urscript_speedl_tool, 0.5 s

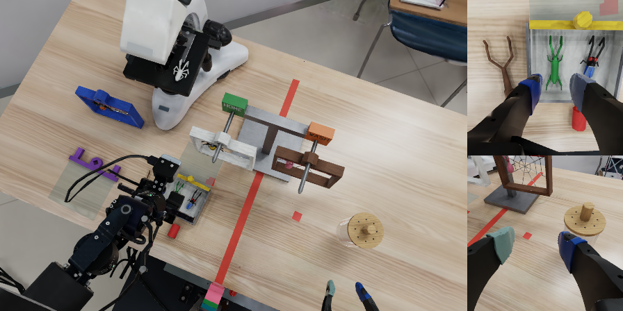R 196 649 -61, -3 25 97, 100 1 3, 42. L -139 766 120, 16 93 33, 91 -1 -42, 27. Camera 820, 0 96 26, 100 0 0

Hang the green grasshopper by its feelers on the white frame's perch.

speedl(in_tool([0.000, 0.000, 0.000, 0.00, 0.00, 0.00]), a=5) # right
rq_move(152) # right
speedl(in_tool([0.000, -0.002, 0.001, -0.01, -0.01, 0.00]), a=5) # left
rq_move(188) # left
